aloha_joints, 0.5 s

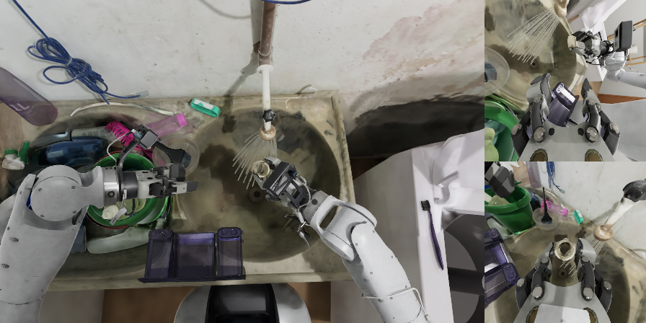R joints -84 -58 70 -119 -62 -18 29, 430 -54 171, 65 71 -28, 75 -65 9, 40. L joints 66 -47 -76 -109 -7 -3 -70, 392 118 226, 17 -85 -49, -51 -50 70, 55. Camera 239 -2 854, 30 -1 -96, -3 -100 0
[1.151, -0.816, -1.330, -1.903, -0.128, -0.055, -1.222, 0.46, -1.459, -1.013, 1.219, -2.081, -1.091, -0.311, 0.508, 0.34]

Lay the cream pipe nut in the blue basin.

[1.009, -0.868, -1.177, -1.794, -0.224, -0.013, -1.244, 0.46, -1.456, -1.035, 1.149, -2.139, -1.158, -0.335, 0.459, 0.00]
